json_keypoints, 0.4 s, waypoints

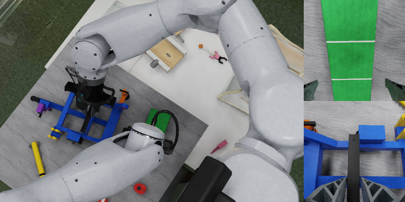R 388 -45 214, -12 50 -86, 97 26 1, 14. L 206 -95 208, 6 -23 -97, 97 25 0, 75. Camera 124 22 1240, 13 -19 -97, -83 -56 0
{"right": {"points": [402.8, -104.3, 316.6, 371.9, -48.9, 213.4, 404.4, -40.3, 213.8]}, "left": {"points": [199.4, -66.9, 324.5, 252.0, -82.8, 207.8, 160.6, -106.6, 208.1]}}

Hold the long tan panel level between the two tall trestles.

{"right": {"points": [401.9, -105.8, 316.7, 366.6, -51.7, 213.3, 408.1, -40.7, 213.8]}, "left": {"points": [199.5, -66.7, 324.5, 252.4, -82.8, 207.9, 160.4, -106.6, 208.1]}}
